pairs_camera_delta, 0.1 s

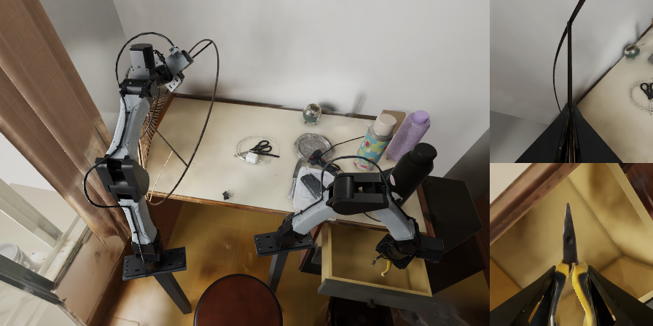R 515 328 998, 22 45 87, 67 58 -47, 45. L -212 -326 947, 43 -51 75, 62 77 16, 6. Camera 969, 0 -63 -78

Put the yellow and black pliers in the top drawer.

R: position x=+13 y=+17 z=+17 rotation rx=+1.9 ry=+1.7 rz=+0.5 grip=-45 | L: position x=-1 y=+1 z=+2 rotation rx=+0.0 ry=+0.4 rz=+0.4 grip=-6
